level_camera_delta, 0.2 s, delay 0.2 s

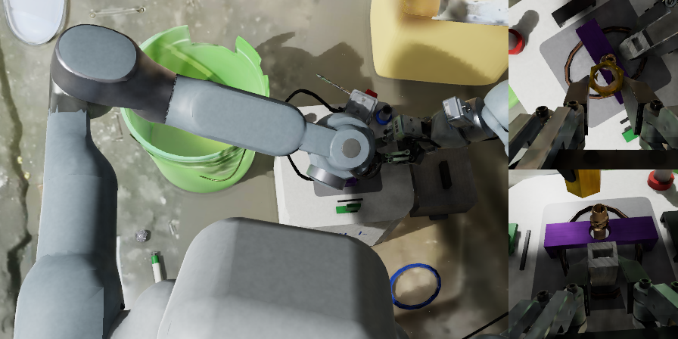R 216 1178 429, -76 65 -6, -8 0 100, 22. L 166 1118 411, 14 94 30, 90 0 -43, 26. Camera 1450, 0 95 32, 100 0 0

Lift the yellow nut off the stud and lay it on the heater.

R500500500500500500478 L479501481500536500474
